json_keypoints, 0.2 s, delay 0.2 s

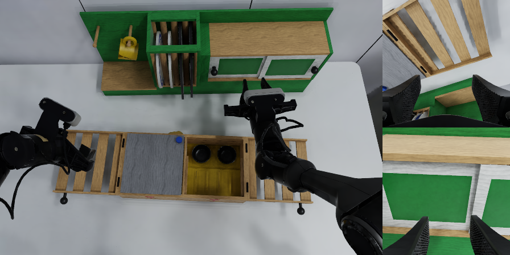R 478 -170 157, 97 2 -23, 3 -100 3, 37. L 340 247 161, 32 -19 -93, 51 86 0, 70. Camera 137 -3 799, 35 -1 -94, -5 -100 0
{"right": {"points": [361.6, -172.4, 183.7, 477.6, -141.1, 155.8, 479.2, -198.5, 157.3]}, "left": {"points": [301.5, 269.7, 272.3, 363.1, 285.6, 161.0, 317.3, 207.8, 161.1]}}

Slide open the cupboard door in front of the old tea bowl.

{"right": {"points": [370.8, -85.1, 178.5, 486.6, -53.8, 149.3, 487.8, -111.8, 149.5]}, "left": {"points": [301.6, 269.5, 272.1, 362.9, 285.2, 160.7, 317.4, 207.8, 161.0]}}
